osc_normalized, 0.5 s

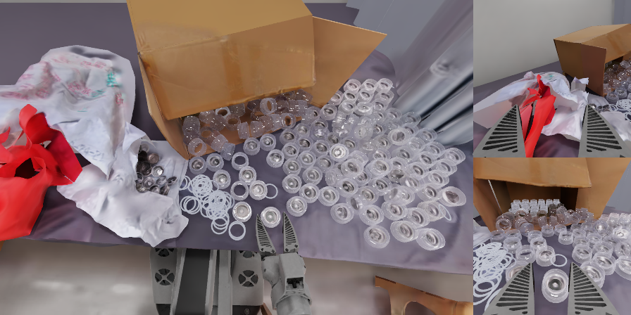R 373 -244 81, 90 8 -42, 10 -99 2, 67. L 270 339 349, 93 2 -37, -9 -96 -28, 118. Camera 264 -147 690, 45 1 -89, 2 -100 -1

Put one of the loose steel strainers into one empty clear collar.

[0.178, 0.553, 0.064, -0.055, 0.240, 0.455, 0.20, 0.000, 0.000, 0.000, 0.000, 0.000, 0.000, -0.97]
